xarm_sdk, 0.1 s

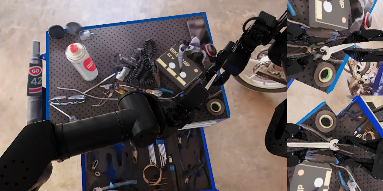R 524 -275 52, -22 28 -93, 69 72 5, 13. L 463 -203 11, 36 -53 -77, -83 -56 0, 21. Camera 308 -14 761, 27 -2 -96, -13 -99 -2
right.set_servo_cartesian([523.5, -275.4, 52.0, 176.8, -20.8, 137.6])
right.set_gripper_position(115)
left.set_servo_cartesian([463.2, -203.3, 11.5, 179.9, -40.0, -56.0])
left.set_gripper_position(197)

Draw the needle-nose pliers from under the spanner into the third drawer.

right.set_servo_cartesian([523.8, -275.5, 52.0, 176.7, -20.7, 137.6])
right.set_gripper_position(0)
left.set_gripper_position(0)
